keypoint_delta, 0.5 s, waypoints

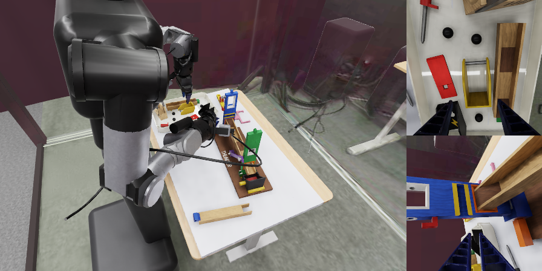R 61 697 758, 52 37 77, -2 91 -42, 12. L -92 727 949, -6 100 -4, -37 1 93, 57. Camera 821, 0 72 69, 100 0 0

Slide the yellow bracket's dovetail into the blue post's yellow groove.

R500500500500504498500495502 L496500503495499505506501500
